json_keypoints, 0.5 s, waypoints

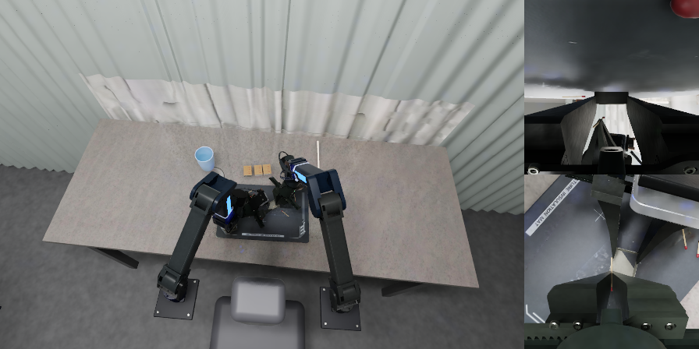R 372 -50 48, -22 31 -92, 75 66 5, 1. L 368 -11 16, 40 -74 -54, 88 47 0, 32. Camera -100 -21 1161, 48 3 -88, 6 -100 0
{"right": {"points": [398.6, -87.4, 158.8, 364.6, -56.9, 47.4, 380.1, -43.2, 48.3]}, "left": {"points": [320.4, 78.4, 80.5, 390.8, 1.4, 15.8, 345.4, -23.0, 16.1]}}

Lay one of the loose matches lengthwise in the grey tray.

{"right": {"points": [398.0, -81.0, 145.5, 365.2, -39.5, 37.3, 382.7, -30.0, 37.5]}, "left": {"points": [320.6, 78.5, 80.8, 386.4, -0.9, 16.0, 350.1, -20.5, 16.2]}}
